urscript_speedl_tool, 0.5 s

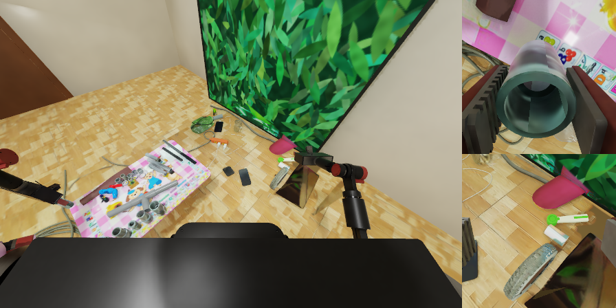R 406 652 509, 2 64 76, 100 -2 -1, 70. L -758 660 232, 0 100 0, 98 0 -22, 31. Base. Camera 811, 1 79 61, 100 -1 0

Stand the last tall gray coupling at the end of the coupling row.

speedl(in_tool([0.000, 0.000, 0.000, 0.00, 0.00, 0.00]), a=5) # right
rq_move(0) # right
speedl(in_tool([-0.071, 0.196, 0.081, -0.01, -0.01, 0.09]), a=5) # left
rq_move(187) # left
set_base([0.000, 0.000, 0.000])
